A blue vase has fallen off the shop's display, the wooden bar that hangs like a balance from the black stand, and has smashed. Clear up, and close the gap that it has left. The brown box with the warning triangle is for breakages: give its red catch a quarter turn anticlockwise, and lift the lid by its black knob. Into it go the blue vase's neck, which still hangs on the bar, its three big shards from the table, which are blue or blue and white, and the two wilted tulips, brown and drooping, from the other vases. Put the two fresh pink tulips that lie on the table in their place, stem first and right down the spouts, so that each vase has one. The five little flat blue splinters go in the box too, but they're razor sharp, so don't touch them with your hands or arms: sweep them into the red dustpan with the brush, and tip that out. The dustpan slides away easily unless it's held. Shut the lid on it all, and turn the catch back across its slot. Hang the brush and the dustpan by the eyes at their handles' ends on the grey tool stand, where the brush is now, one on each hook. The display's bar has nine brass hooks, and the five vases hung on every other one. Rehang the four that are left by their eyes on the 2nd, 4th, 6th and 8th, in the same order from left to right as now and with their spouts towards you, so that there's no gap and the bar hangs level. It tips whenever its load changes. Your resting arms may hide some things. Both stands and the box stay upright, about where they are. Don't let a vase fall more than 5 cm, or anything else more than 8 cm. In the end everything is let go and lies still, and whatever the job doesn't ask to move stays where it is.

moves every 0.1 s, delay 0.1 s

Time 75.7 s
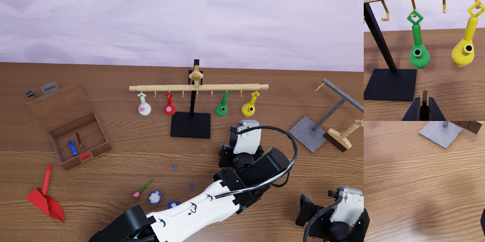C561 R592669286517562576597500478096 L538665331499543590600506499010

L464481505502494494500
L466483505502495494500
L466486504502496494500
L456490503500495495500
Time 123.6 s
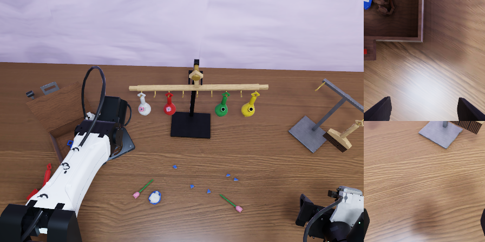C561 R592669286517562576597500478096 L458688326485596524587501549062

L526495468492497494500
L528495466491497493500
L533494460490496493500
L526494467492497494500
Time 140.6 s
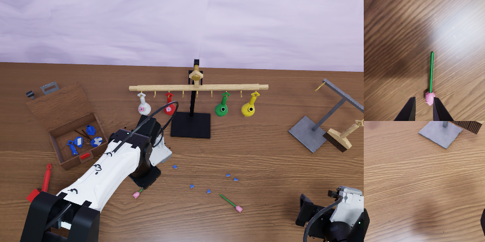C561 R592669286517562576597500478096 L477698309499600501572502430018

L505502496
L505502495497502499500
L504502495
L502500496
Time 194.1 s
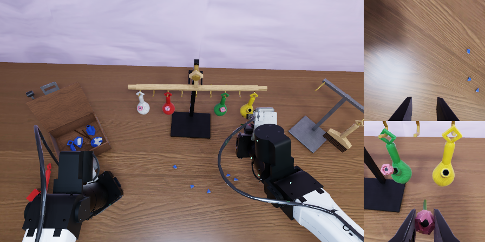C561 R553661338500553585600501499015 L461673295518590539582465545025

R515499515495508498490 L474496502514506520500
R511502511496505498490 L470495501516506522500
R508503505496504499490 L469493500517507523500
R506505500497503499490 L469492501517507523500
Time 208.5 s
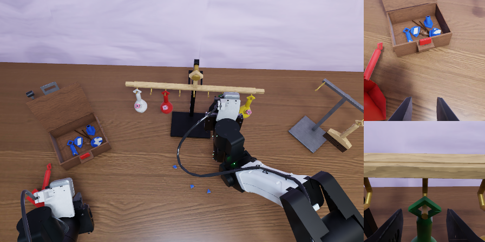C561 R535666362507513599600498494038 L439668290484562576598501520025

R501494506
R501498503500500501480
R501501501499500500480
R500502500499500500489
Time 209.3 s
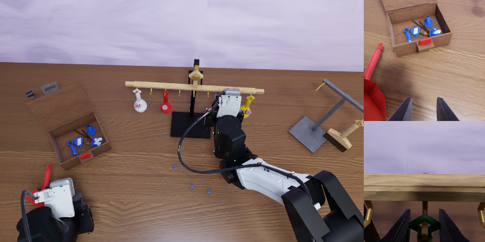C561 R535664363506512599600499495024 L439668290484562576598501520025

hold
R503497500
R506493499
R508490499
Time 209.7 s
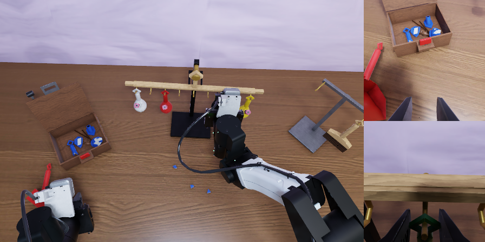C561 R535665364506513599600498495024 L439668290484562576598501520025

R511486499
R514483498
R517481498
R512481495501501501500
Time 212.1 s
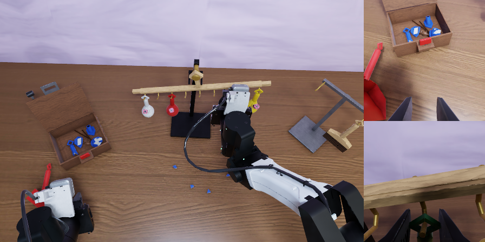C561 R539658362506513599600499494024 L439668290484562576598501520025

hold
R499499499500499500500
R499497498
R499496495501498500500
R498495492
R498496490
R496495490501497500500
R495495490
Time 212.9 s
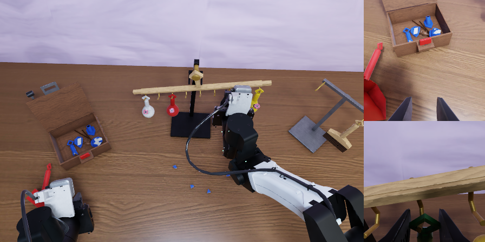C561 R540656360506512599600500494024 L439668290484562576598501520025

R494496489
R493495487
R493494484499500499500
R487495483498501498500
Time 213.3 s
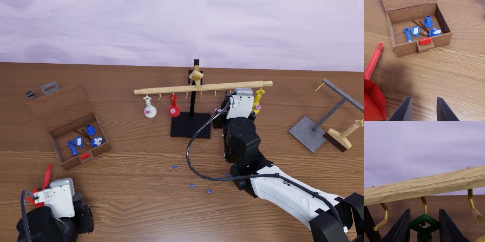C561 R539654356504510599600501495024 L439668290484562576598501520025

R482498483497503498500
R476505487496502497500
R476510493496502497500
R480508498497502498500
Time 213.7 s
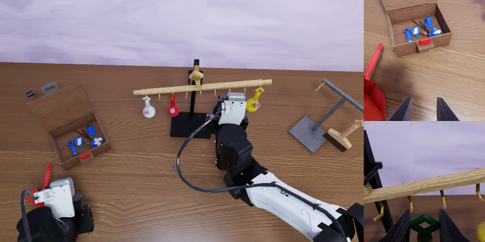C561 R532652351505510599600500495024 L439668290484562576598501520025

R487509507497503498500
R492516512496503498500
R495518511495502497500
R497519511496501497500
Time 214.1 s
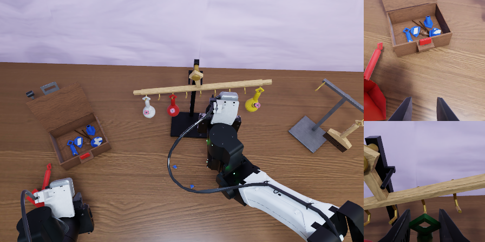C561 R529651352507509599600501493024 L439668290484562576598501520025

R498517511496501497500
R498515512497500498500
R498514513497500498500
R499513514
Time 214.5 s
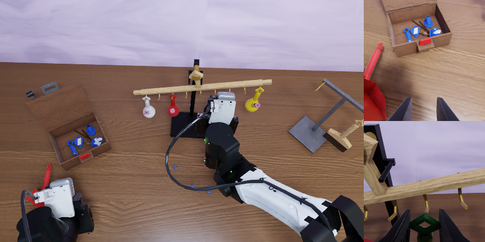C561 R529653353507511599600500493024 L439668290484562576598501520025

R498513515
R497512512
R496511509
R496509507
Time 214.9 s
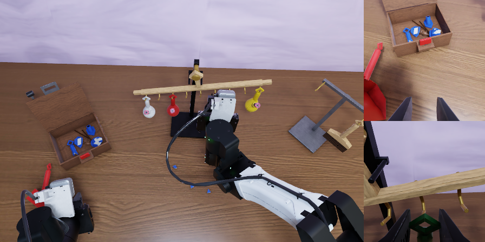C561 R529655355508511599600499492024 L439668290484562576598501520025

R496509507
R496509507
R497508506
R498505503
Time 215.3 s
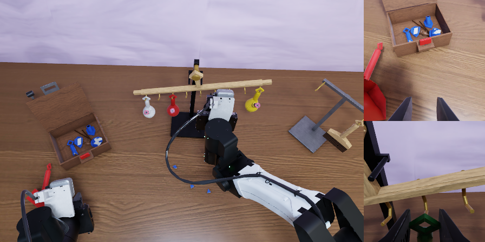C561 R529656357507512599600499493024 L439668290484562576598501520025

R499501501
hold
hold
hold
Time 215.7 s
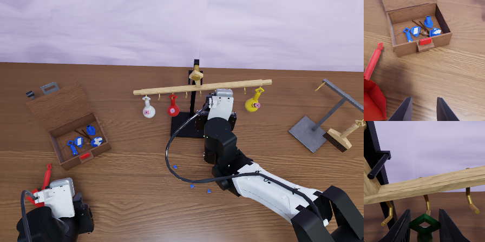C561 R528656357507512599600499493024 L439668290484562576598501520025

hold
R500502501
R501503503
R501504505
R501505506500501499500
R501505506
R501504506500501500500
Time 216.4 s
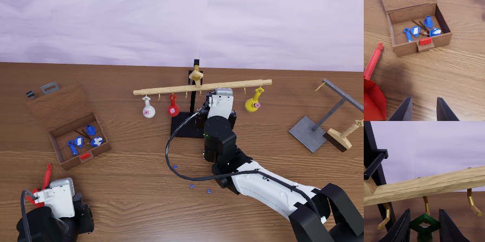C561 R529658359507513599600498493024 L439668290484562576598501520025

R502502506
R502501507500502500500
R502502507
R501504507
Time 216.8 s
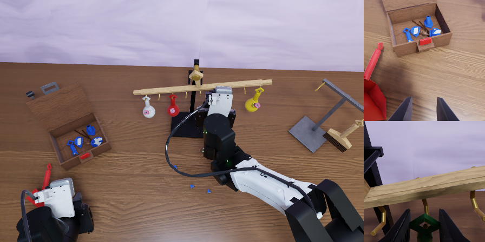C561 R529658361508513599600499492024 L439668290484562576598501520025

R502506506
R502507506499502499500
R500508506500500499500
R499508505500499500500
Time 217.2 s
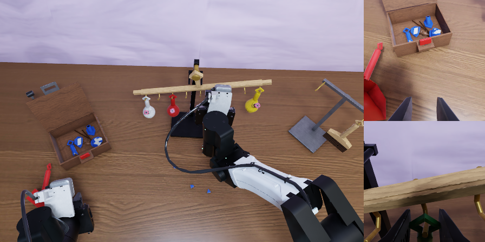C561 R529660363509514599600498491024 L439668290484562576598501520025

R499506503
R496503501501498500500
R494502500502498501500
R492503500502497501500
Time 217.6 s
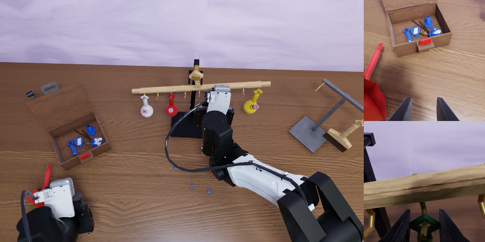C561 R529662364508514599600498492024 L439668290484562576598501520025

R491504499502497500500
R492503499
R495502499
R497502499
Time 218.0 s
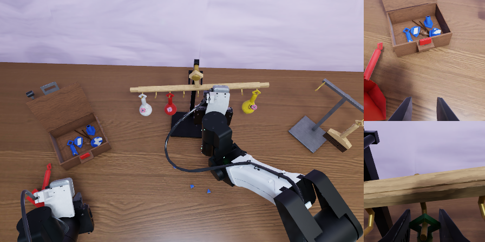C561 R528663364507513599600499493024 L439668290484562576598501520025

R497502498
R497502498
R497502498
R497502498
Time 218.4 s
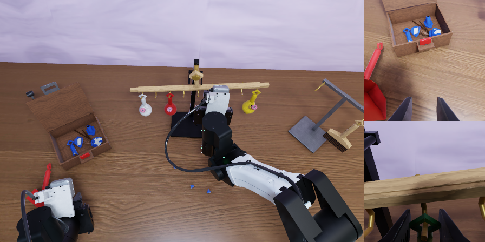C561 R528662364507512599600499493024 L439668290484562576598501520025

R497503498
R498503498
R498503498
R498503498
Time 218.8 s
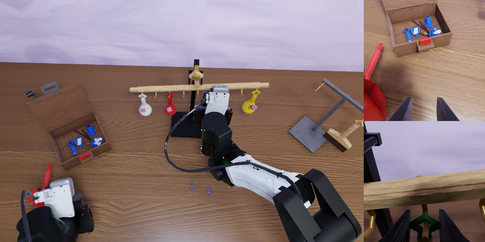C561 R528662364507511599600499493024 L439668290484562576598501520025

R499503498
R500503499
R501503499
R501502500
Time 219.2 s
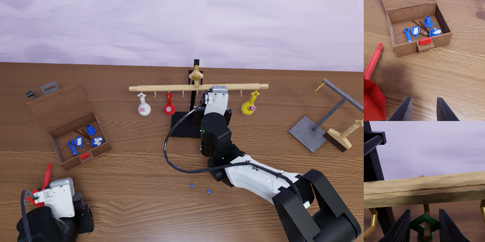C561 R527662364506512599600499494024 L439668290484562576598501520025

R501502500
hold
hold
R501501500499500500514
R501501500499500500514
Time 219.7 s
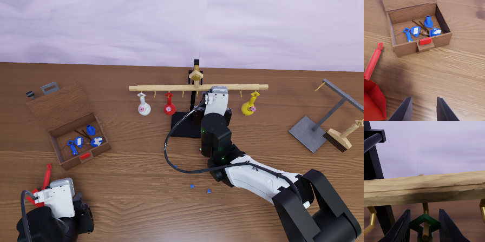C561 R527663364506512599600498494028 L439668290484562576598501520025

R501501500499500500510
hold
hold
hold
hold
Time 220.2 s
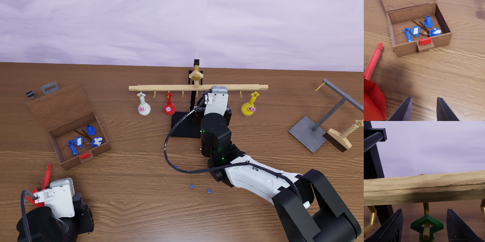C561 R527663364506512599600498494038 L439668290484562576598501520025

hold
R500499493
R500498487
R500496479
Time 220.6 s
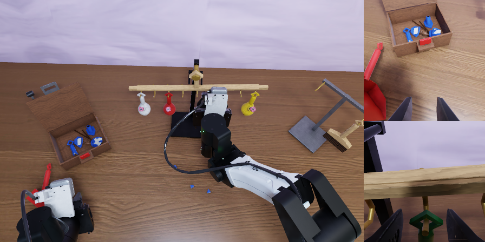C561 R527666363506515599600496495038 L439668290484562576598501520025

R498486473503501502500
R500476465505501504500
R504472460506502505500
R506475471506503505500
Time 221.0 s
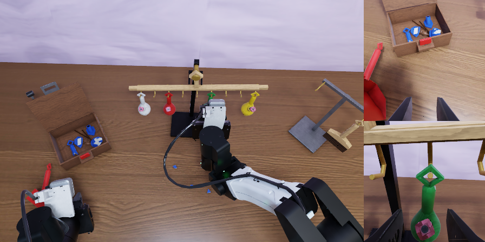C561 R526668352504518598600494497038 L439668290484562576598501520025

R518477478506504505500
R530480483506504504500
R538484480505504504500
R543479489505503504500
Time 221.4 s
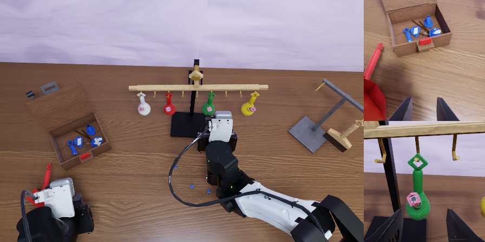C561 R532667344505517598600494495038 L439668290484562576598501520025

R544477498506501505500
R544479502506500504500
R541482505505499503500
R533484507504497502500
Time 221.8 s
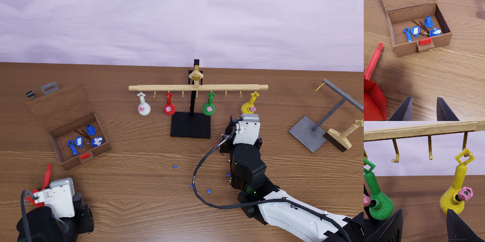C561 R549664343509517598600497491038 L439668290484562576598501520025

R527483509505497501500
R521484507504496501500
R513486504504496500500
R505485507504497500500
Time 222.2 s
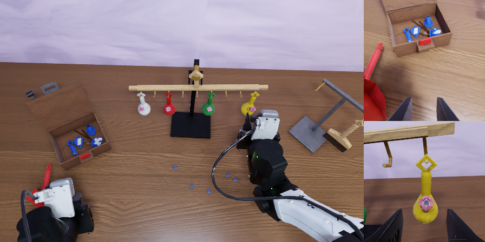C561 R558663346509516598600499491038 L439668290484562576598501520025

R500486509504497500500
R499487512504498500500
R500486514504499500500
R500488515504500500500
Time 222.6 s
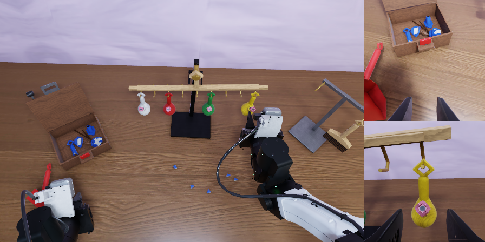C561 R558663347507516599600499494038 L439668290484562576598501520025

R501489514504500500500
R501489515504500500500
R501488513504500500500
R501486510504500500500
